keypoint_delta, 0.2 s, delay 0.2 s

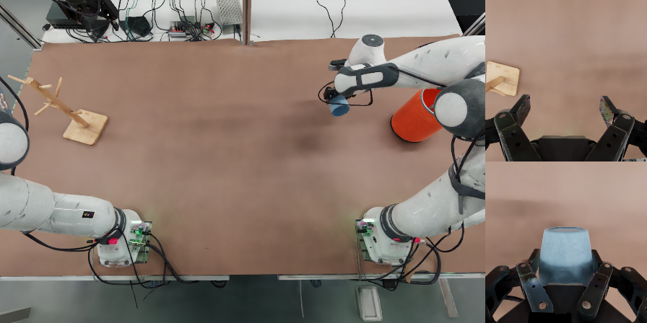R 423 958 656, 1 100 0, 99 -1 11, 71. L -447 571 667, 5 100 4, 100 -5 -1, 84. Camera 1037, -1 94 35, 100 1 0

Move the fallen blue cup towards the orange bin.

R443485465537500517457501480
